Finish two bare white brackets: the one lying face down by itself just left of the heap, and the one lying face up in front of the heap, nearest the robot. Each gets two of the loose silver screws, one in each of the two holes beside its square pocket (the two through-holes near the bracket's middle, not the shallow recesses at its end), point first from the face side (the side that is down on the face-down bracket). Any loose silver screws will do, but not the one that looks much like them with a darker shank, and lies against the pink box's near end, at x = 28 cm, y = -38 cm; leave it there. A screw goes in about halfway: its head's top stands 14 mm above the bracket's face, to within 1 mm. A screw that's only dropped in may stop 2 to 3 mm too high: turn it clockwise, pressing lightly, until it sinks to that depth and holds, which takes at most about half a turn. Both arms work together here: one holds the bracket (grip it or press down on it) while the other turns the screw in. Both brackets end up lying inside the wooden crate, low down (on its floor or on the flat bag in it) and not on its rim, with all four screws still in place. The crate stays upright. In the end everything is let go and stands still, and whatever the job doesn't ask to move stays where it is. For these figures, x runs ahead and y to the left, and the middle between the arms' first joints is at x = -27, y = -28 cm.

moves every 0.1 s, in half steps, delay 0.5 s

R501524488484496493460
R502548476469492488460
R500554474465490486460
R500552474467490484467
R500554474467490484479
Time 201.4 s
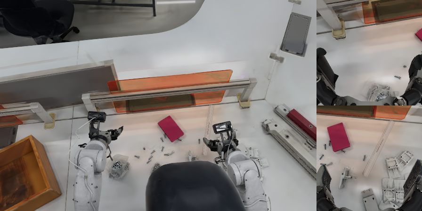C560 R556755362479554582597500524121e584754242 L435755373506558581600500493120e427746248

R500556472465490484490e537484545
R500556472465490486500e578464557
R504556472465488484500
R510556473465488480500
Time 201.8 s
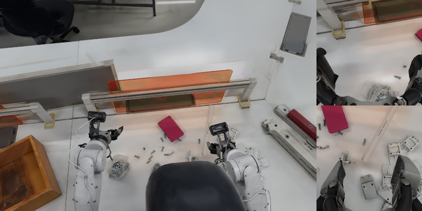C560 R556765357481572567596498529072e587753247 L435755373506558581600500493120e427746248

R514556475465490480500e588410592
R514554477465490480500e556416590
R513550483467490480500
R510528495481494487500
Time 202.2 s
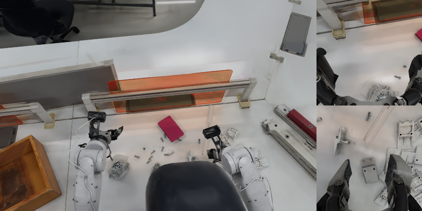C560 R555776350484588545593498537057e596748257 L435755373506558581600500493120e427746248

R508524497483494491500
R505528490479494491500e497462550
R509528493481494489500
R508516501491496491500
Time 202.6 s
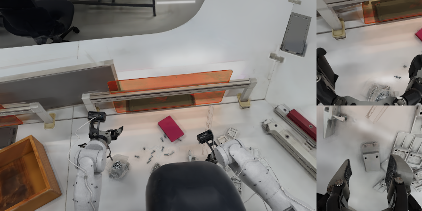C560 R555788344492598519590498544057e611733274 L435755373506558581600500493120e427746248

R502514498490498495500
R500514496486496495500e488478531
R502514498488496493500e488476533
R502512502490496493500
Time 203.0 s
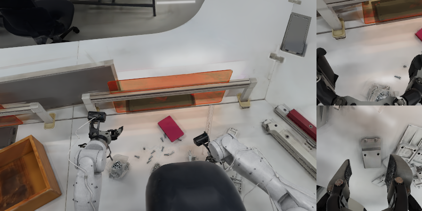C560 R556794341499600504587499549057e611726283 L435755373506558581600500493120e427746248

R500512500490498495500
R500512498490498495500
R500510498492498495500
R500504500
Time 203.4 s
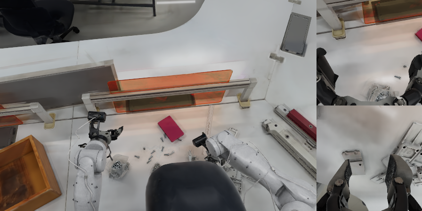C560 R557798340503600495586500551057e609723289 L435755373506558581600500493120e427746248

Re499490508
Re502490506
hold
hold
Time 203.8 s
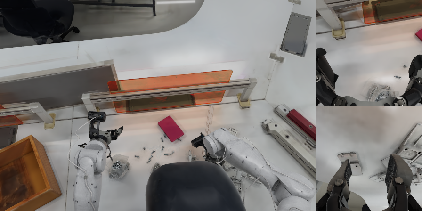C560 R557800340506599489585500552057e606721293 L435755373506558581600500493120e427746248

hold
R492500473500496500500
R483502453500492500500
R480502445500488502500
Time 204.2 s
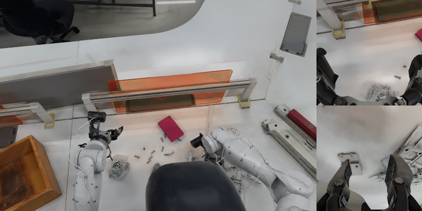C560 R557800340507599488585500553057e606719294 L435755373506558581600500493120e427746248

R488502465498492502500e512478505
R492502473498496500500e509472513
R495498478502494498500
R490498473500494500500
R491500477
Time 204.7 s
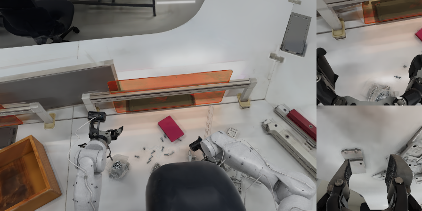C560 R555800335507599489583500555057e607719293 L435755373506558581600500493120e427746248

R493502482500496500500e503476512
R495502482e503470516
R499498488
R497498488500496498500
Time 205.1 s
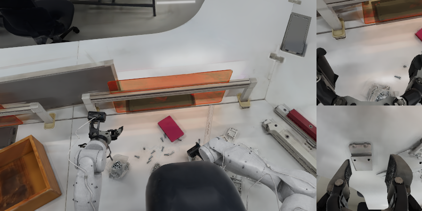C560 R553800329507599488581501558057e609716294 L435755373506558581600500493120e427746248

R495500484
R497500488e499478512
R496500494e499478512
hold
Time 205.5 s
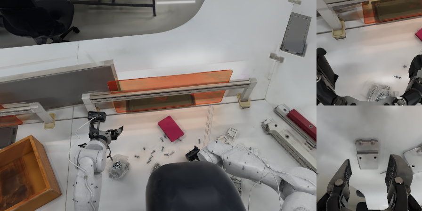C560 R552801325507599489580501560057e610713295 L435755373506558581600500493120e427746248

hold
hold
hold
R500518496
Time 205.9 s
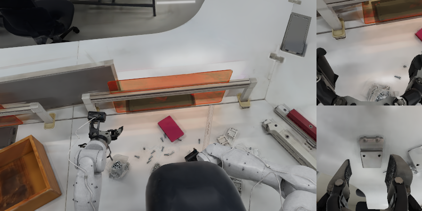C560 R551801323508599488580501560057e610711296 L435755373506558581600500493120e427746248

R502532494
R507536490
R507530492
R504524494e496494506
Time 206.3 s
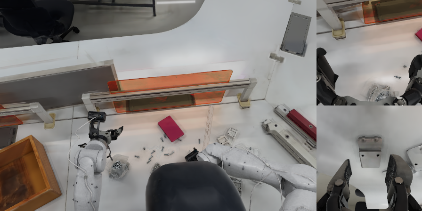C560 R551800323508599489579500561057e610710297 L435755373506558581600500493120e427746248

R502516496e495488510
R504510500
R504510500
R502514498
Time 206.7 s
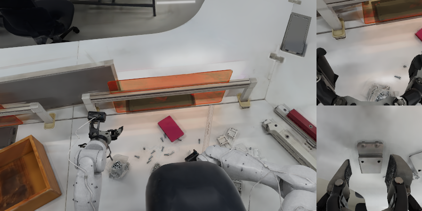C560 R552805323508599489579500561057e609711297 L435755373506558581600500493120e427746248

R502516496
R502516496
R502510496500500500460
R500506496500498500460
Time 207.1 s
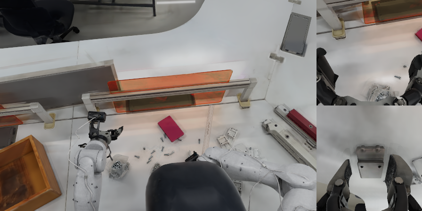C560 R552809322508599489579500561057e608711297 L435755373506558581600500493120e427746248

R500502498500498500460e498492506
R500502498498500500460e498492506
R500502498500500500460
hold
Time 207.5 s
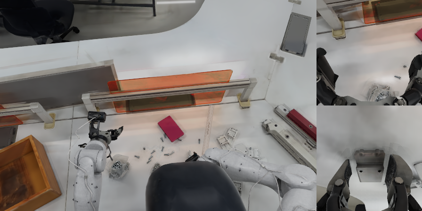C560 R552811322508599489579500561051e608712297 L435755373506558581600500493120e427746248

hold
hold
hold
hold
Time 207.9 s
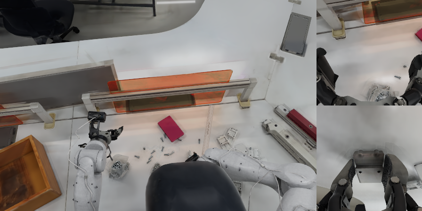C560 R552811322508599489579500561045e608711298 L435755373506558581600500493120e427746248

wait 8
R494474500498502504490 L503500492501500488460
R488444503497504508490 L503498482502498476460
R483426511499504510490 L501500478504496474462
R475428516501510520490 L502500476504496470481
R465434516500514530490 L504500472504498464492
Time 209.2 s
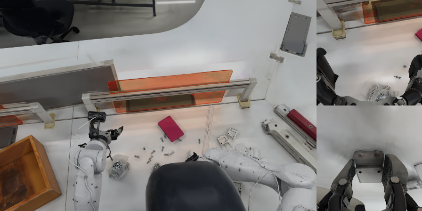C560 R552811322508599489579500561045e608711298 L435755373506558581600500493120e427746247

R477458515501510522490 L499500482504498476500
R471460514499510522490 L499502480501498478500
R457452513496512528490 L506498476502498470500
R467458516501510522490 L499500480502496476500
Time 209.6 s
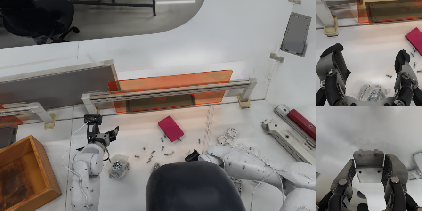C560 R549801322502599487580506559045e611708297 L436754370514555582599484494075e429747244

R463462516499510522490 L499502482504496476500
R451458515496512526490 L503498478504498470500
R457460519498512524490 L499502478502498476500
R457464519499512522490 L499502480502498476500
